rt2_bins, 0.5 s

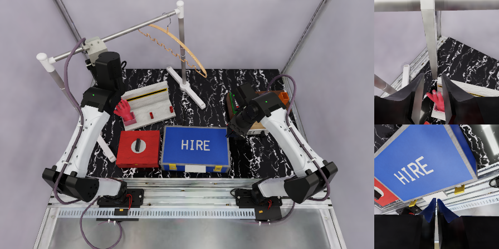R 205 -156 227, 21 14 -97, -59 -77 -24, 0. L 375 332 399, 80 57 -18, 58 -82 -3, 24. Camera -171 12 947, 50 0 -86, 0 -100 0

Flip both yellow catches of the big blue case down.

0 97 146 99 113 147 143 255 113 112 126 122 133 116 183
